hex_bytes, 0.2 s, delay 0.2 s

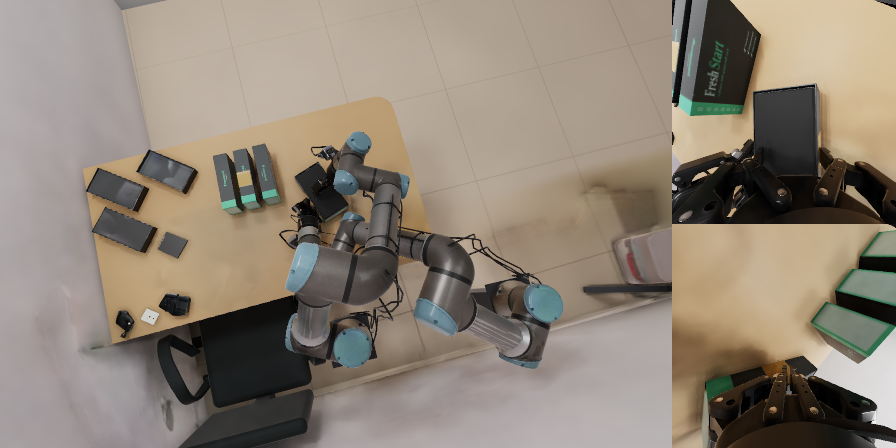R -103 1396 337, -11 61 78, -69 -61 38, 6. L -36 1398 385, -37 90 -24, 75 44 49, 87. Camera 1441, 0 98 18, 100 0 0

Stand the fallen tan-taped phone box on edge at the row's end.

7FA802806800800800EEE7FE78174C800800800000
